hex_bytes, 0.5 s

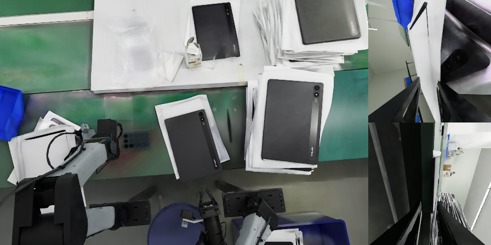R 73 781 -83, -20 16 97, -5 -99 15, 30. L -383 735 21, -88 45 -12, 44 89 10, 33. Camera 766, 0 98 20, 100 0 0

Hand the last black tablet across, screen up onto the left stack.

8008008008007FF80CB3282464C59043B80D7EDA8F
